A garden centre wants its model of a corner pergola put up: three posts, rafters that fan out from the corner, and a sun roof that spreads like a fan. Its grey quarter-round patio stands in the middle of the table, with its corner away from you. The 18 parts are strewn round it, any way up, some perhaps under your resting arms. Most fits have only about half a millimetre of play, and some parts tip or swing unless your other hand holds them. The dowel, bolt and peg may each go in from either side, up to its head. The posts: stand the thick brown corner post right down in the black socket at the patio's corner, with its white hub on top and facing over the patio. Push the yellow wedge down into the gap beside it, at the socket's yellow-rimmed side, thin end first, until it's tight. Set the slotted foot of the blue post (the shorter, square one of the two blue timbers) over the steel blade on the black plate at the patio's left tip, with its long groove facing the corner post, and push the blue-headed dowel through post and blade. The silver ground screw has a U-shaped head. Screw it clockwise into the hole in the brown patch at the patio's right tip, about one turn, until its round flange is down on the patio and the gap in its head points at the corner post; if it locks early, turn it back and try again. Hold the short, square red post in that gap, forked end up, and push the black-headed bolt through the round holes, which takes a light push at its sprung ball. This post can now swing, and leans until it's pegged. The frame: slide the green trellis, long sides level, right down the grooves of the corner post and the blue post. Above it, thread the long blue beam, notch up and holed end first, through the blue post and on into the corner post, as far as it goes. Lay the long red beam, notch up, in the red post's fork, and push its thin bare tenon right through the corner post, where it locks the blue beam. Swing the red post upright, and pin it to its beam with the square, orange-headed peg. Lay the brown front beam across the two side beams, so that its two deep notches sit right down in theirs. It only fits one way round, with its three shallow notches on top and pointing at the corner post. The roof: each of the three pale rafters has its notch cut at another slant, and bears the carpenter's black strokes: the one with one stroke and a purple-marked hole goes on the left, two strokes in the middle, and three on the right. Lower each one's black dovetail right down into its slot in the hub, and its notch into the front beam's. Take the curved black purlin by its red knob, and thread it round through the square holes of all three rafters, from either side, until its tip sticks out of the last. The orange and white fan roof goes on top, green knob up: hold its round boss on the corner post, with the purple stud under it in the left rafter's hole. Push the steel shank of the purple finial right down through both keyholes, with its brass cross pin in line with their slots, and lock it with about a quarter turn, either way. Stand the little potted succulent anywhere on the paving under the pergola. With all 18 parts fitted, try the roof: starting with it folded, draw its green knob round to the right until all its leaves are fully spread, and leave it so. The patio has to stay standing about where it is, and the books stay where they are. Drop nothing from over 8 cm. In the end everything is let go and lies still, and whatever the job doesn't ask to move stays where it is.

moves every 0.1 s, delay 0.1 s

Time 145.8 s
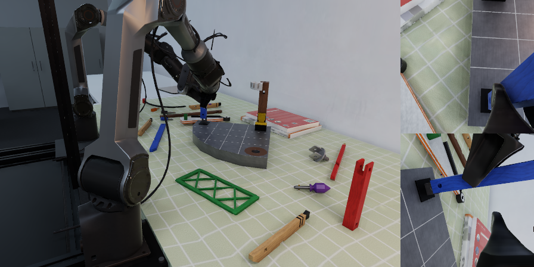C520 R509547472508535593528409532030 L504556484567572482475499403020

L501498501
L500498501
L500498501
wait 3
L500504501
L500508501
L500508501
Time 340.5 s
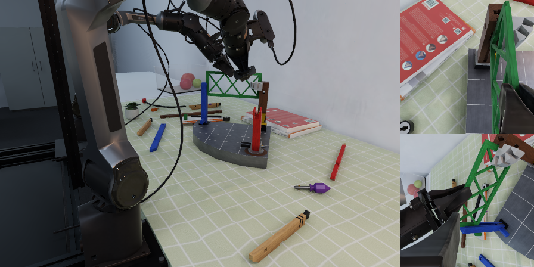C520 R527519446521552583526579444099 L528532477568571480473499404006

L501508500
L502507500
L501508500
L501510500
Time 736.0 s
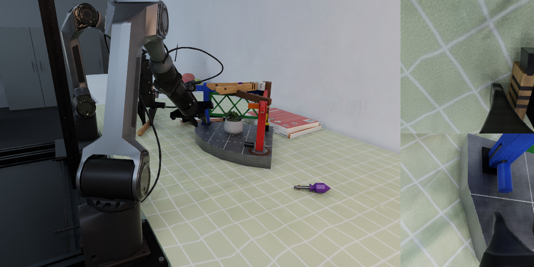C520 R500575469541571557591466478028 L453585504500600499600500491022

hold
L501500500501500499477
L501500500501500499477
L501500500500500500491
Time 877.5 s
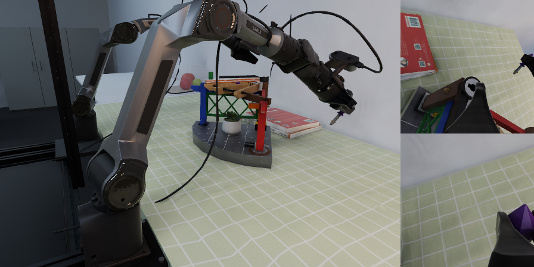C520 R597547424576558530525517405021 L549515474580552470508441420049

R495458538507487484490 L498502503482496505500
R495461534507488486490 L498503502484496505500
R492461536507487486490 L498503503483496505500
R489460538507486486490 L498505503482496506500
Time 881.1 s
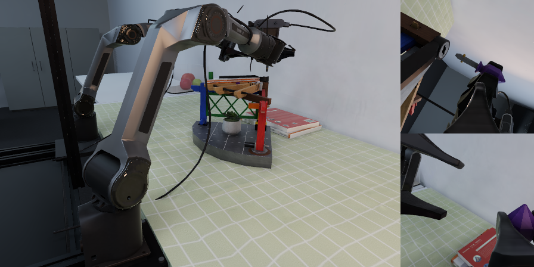C520 R553517478523509597597499477021 L545508490581525447541411520049

R494500503 L499504500
R494500503 L500504500
R494500503 L500504500
R495500502 L499504500
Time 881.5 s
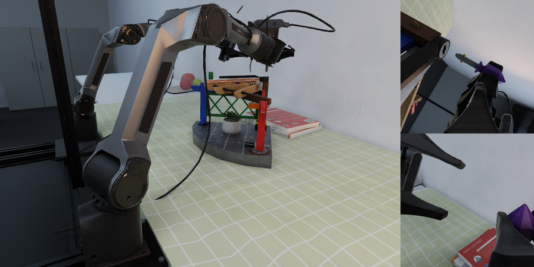C520 R553517479523509597597499477021 L545509490581525447541411520049

R497500502 L499504500
R497500502 L499504500
R497500501 L499504500
R497499501 L500504500
R497499501 L499504500
R497499501 L500503500
R497499501 L500503500
R497499501 L500503500
R498499501 L500503500
R498499501 L500503500
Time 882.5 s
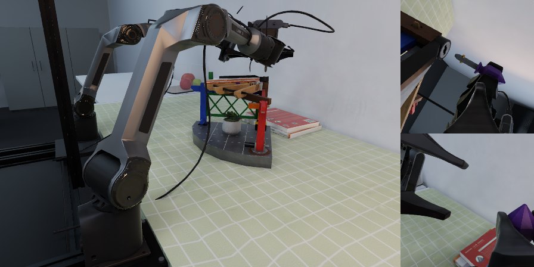C520 R552517479522509597598499478021 L545509490580525446542411520049

L500502500
L500502501
hold
hold
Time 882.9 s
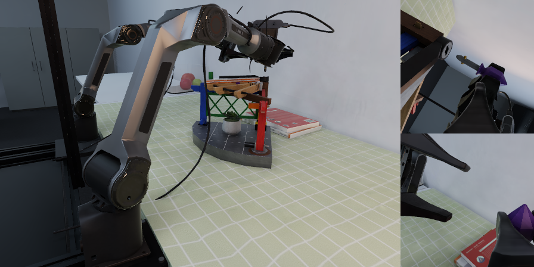C520 R552517479522509597598499478021 L545509490580526446542412521049

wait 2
R500501501
R500503501499499500490
R500504501
R500505502
R500505502499499499490
R499505502498498499490
R499503501
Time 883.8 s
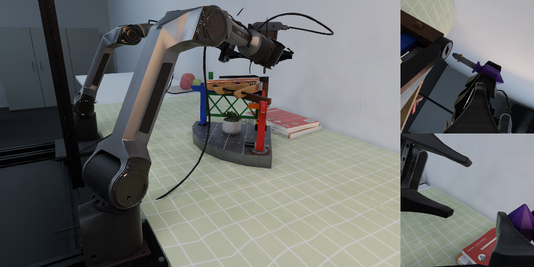C520 R552518479521510597598500479021 L545509490580526446542412521049

hold
R501498500
R502497500
R502497500
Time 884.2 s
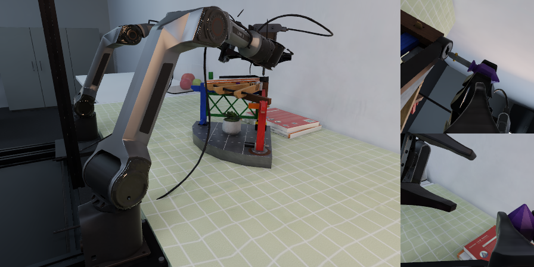C520 R551520480519511598598499481021 L545510490580526446542412521049

R502497500
R502498500
R502498500
R502499500
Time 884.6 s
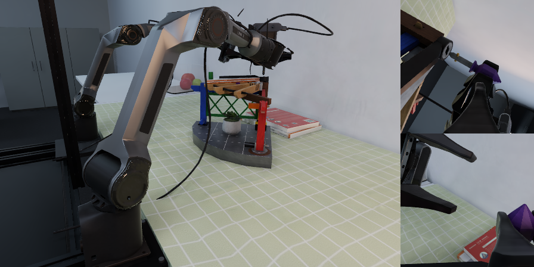C520 R551519480519511598598499481021 L545510490580526446542412521049

R502499500
R502499499
R502498499
R502498499
R502498499
R502498499
R502498499
R502498499
R502498500
R502499499
R501500499
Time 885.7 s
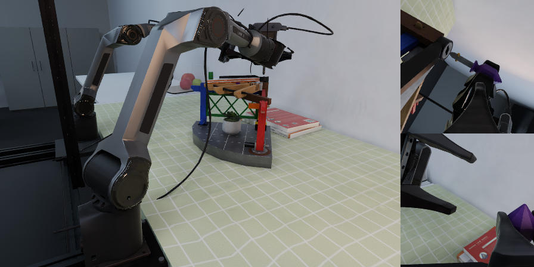C520 R551519480519511598598498481021 L545510490580526446542412521049

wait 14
R500501500
R500502500
R500503500
R500504500
R500504501
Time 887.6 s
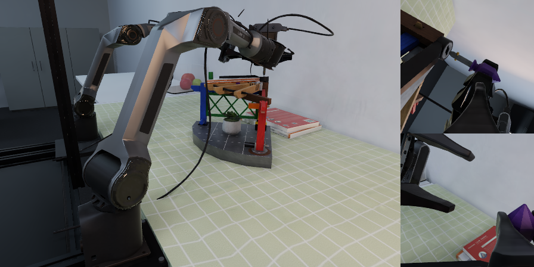C520 R551520480519511598598499481021 L545510490580526446542412521049

R500505501
R500505501
R500506501
R500507500
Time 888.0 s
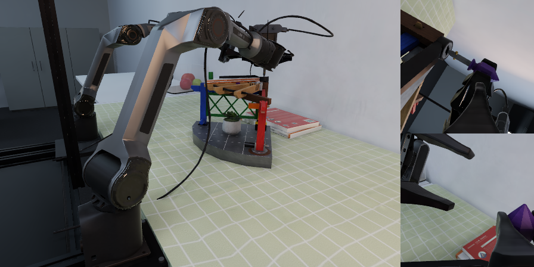C520 R551520480520511598598498481021 L545510490580526446542412521049

R500507500
R501506499
R501505498
R501504498500501500490
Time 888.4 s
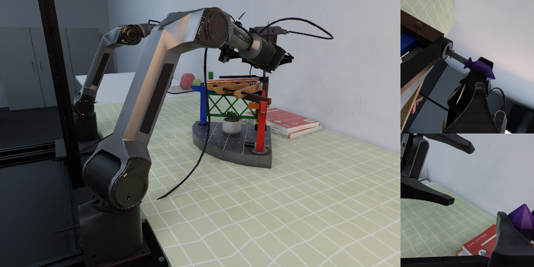C520 R551522479519511598598498481021 L545510490580526446542412521049

R501504498
R501503499
hold
hold
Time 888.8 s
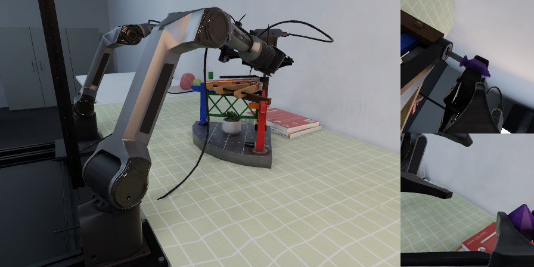C520 R552523479520511597598499480021 L545510490580526446542412521049

hold
R500500499
R501501499
R501502499
R500502499
R500504500
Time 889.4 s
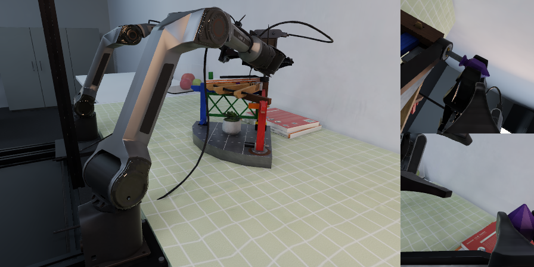C520 R552524479520511597598498480021 L545510490580526446542412521049

R500504500
R500504500499500501490
R500505500
R500506500
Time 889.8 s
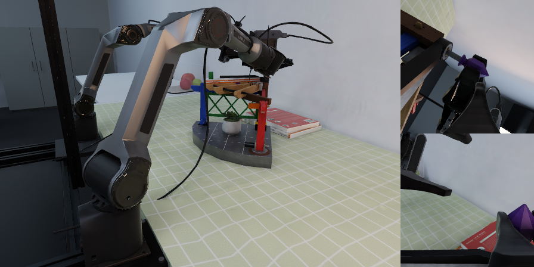C520 R552524478520510597598498480021 L545510490580526446542412521049

R500507500
R500508500
R500508500
R500507500
R500505501
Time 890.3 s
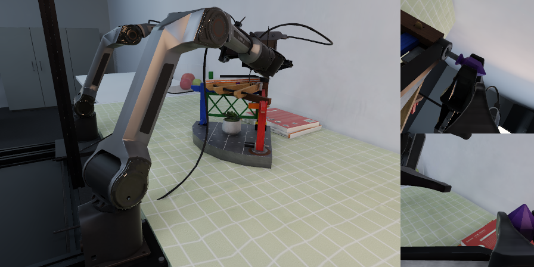C520 R552525478521511597598499479021 L545510490580526446542412521049

R500505501
R500504501
R500504501
R500504501
R500504501
R500504501
R500504501
R500503501
R500502500
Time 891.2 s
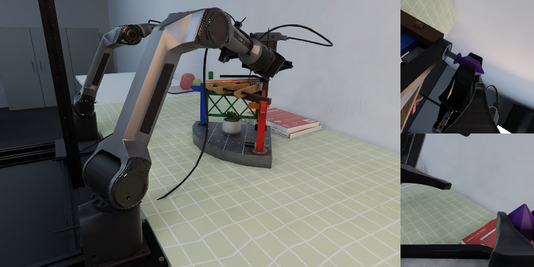C520 R552526478520511597598499480021 L545510490580526446542412521049

hold
R500502500
R500502500
R500502500
R500502500
R500502500
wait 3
R500502501
R500502501
R500503501
R500505501
R500505501
R500506501
R500506501
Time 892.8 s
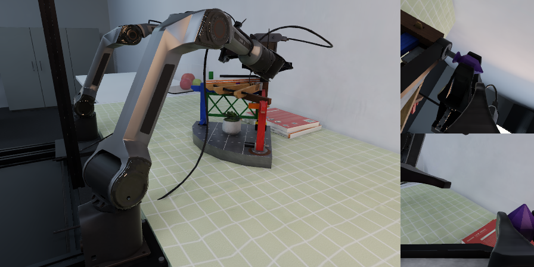C520 R552526478520511597598499480022 L545510490580526446542412521049

R500507500
R500506500
R499504500
R499503500
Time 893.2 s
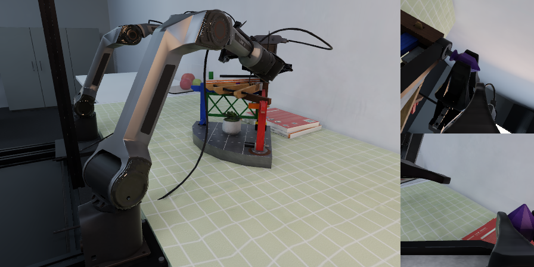C520 R552527479520511597598499480022 L545510490580526446542412521049

R500503500
R500502500
R500502500
R499502500
R500503500
R500503500
R500502500
R499503500
R500503500
R500503500
R500504500
R500505500
R499506501
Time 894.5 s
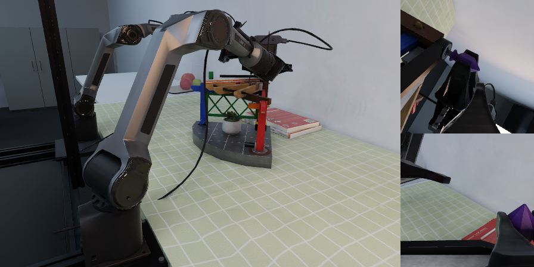C520 R552527478520511597598499480022 L545510490580526446542412521049

R499507501
R500506500
R499506500
R499504500
